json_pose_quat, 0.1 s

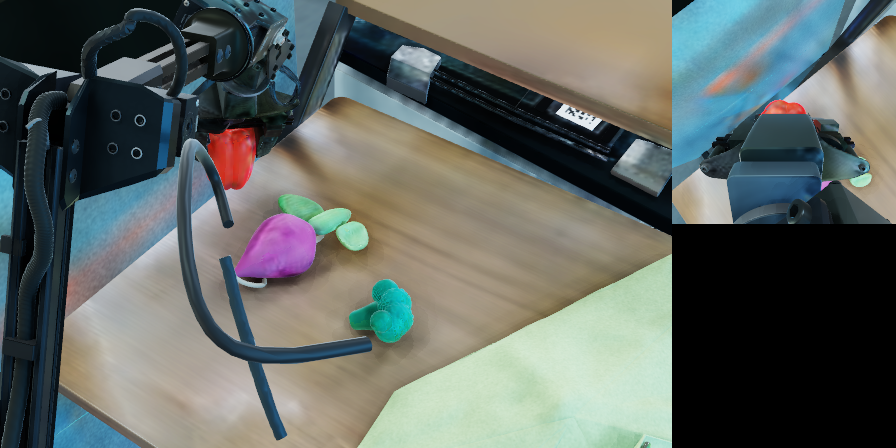R 398 193 93, 15 37 -92, 78 -61 -12, 43. Camera -109 -289 646, 59 43 -68, 59 -81 0
{"arm": {"position": [0.398, 0.193, 0.093], "rotation": [0.138, -0.886, -0.417, -0.149], "gripper": 0.043}}

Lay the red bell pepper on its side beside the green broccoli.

{"arm": {"position": [0.391, 0.176, 0.104], "rotation": [0.151, -0.912, -0.370, -0.096], "gripper": 0.000}}
